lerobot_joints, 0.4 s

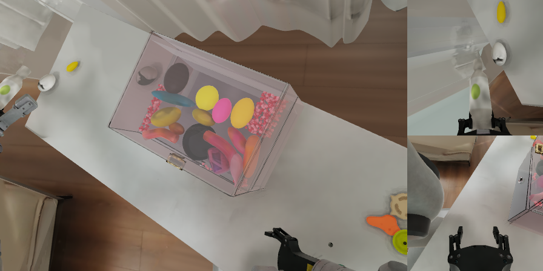R joints -17 70 -45 -125 12 5 22, 129 -69 122, 4 78 -63, 100 -5 1, 68. L joints -20 51 7 -43 47 9 -18, 457 783 156, 59 61 -53, -54 -19 -82, 36. Camera 300 -198 847, 10 38 -92, 5 -93 -37
{"right_j1.pos": -16.7, "right_j2.pos": 70.2, "right_j3.pos": -45.0, "right_j4.pos": -125.2, "right_j5.pos": 12.3, "right_j6.pos": 5.0, "right_j7.pos": 21.6, "right_grip.pos": 98, "left_j1.pos": -20.0, "left_j2.pos": 51.1, "left_j3.pos": 7.5, "left_j4.pos": -42.5, "left_j5.pos": 46.6, "left_j6.pos": 8.9, "left_j7.pos": -17.7, "left_grip.pos": 52}

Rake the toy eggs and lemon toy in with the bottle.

{"right_j1.pos": -16.7, "right_j2.pos": 70.2, "right_j3.pos": -45.0, "right_j4.pos": -125.2, "right_j5.pos": 12.3, "right_j6.pos": 5.0, "right_j7.pos": 21.6, "right_grip.pos": 100, "left_j1.pos": -19.1, "left_j2.pos": 48.6, "left_j3.pos": 1.9, "left_j4.pos": -42.8, "left_j5.pos": 35.4, "left_j6.pos": 14.6, "left_j7.pos": -20.0, "left_grip.pos": 0}
